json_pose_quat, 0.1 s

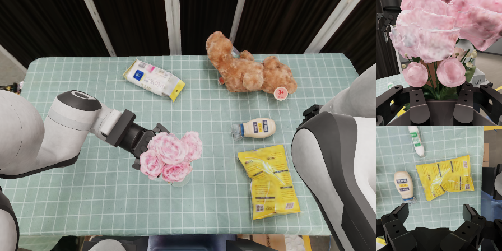R 332 -259 318, 0 0 -100, -100 2 0, 85. L 292 52 259, -40 -91 -6, -91 40 -6, 44. Camera 157 4 858, 36 3 -93, 7 -100 0
{"right": {"position": [0.332, -0.259, 0.318], "rotation": [0.002, 0.701, -0.713, 0.001], "gripper": 0.085}, "left": {"position": [0.292, 0.052, 0.259], "rotation": [0.560, 0.380, -0.623, 0.392], "gripper": 0.044}}

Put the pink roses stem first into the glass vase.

{"left": {"position": [0.293, 0.052, 0.257], "rotation": [0.560, 0.379, -0.624, 0.393], "gripper": 0.004}}
